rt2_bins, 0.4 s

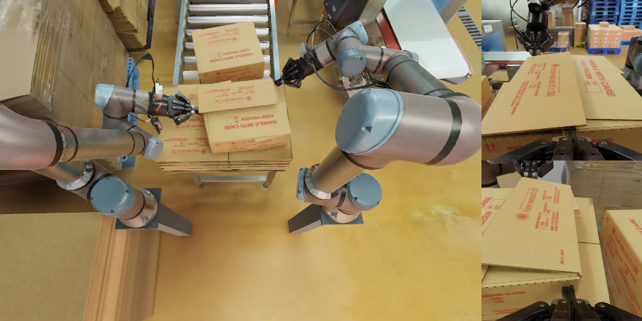R 441 -163 1051, -5 73 -68, 99 10 3, 1. L 311 144 1062, 10 -88 -46, -99 -10 -3, 0. Camera -182 -2 1822, 36 -1 -93, -2 -100 0

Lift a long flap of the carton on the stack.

0 127 127 132 128 128 128 255 133 125 142 132 128 128 255
